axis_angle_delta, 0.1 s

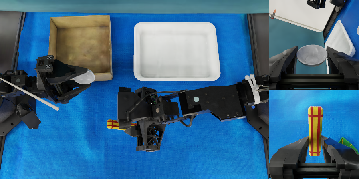R -82 21 164, -10 59 -80, 99 4 -9, 20. L 34 138 212, 11 -99 1, -33 -4 -94, 53. Camera -167 5 798, 28 0 -96, 2 -100 0

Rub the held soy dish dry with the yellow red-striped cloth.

right position: -1.6 -0.4 -1.9; rotation: -1.00 -0.01 0.06 6.5; gripper: 0.0
left position: -0.3 0.0 -0.2; rotation: -0.08 1.00 -0.02 23.5; gripper: 1.3
